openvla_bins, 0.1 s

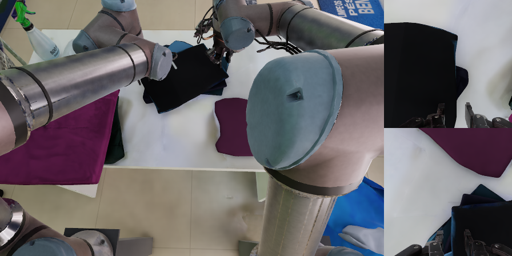R 115 -244 847, 8 38 92, -87 49 -12, 32. L -174 -175 823, 0 42 91, -87 45 -21, 31. Camera 749, -2 -41 -91

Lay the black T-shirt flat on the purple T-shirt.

128 128 129 128 128 128 93 128 129 129 130 131 127 90
